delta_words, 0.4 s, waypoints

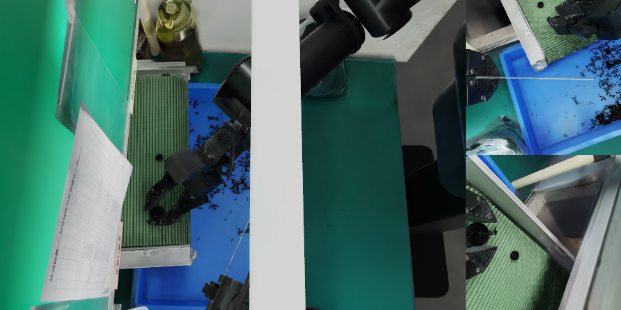R -157 906 115, -66 58 -48, -59 0 81, 31. L -24 786 -35, -25 97 7, 88 26 -41, 1. Camera 1122, 0 97 25, 100 0 0

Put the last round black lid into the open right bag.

R left 3 up 9 away 1 tipaway 0 close 9 L right 0 tipaway 0 close 1
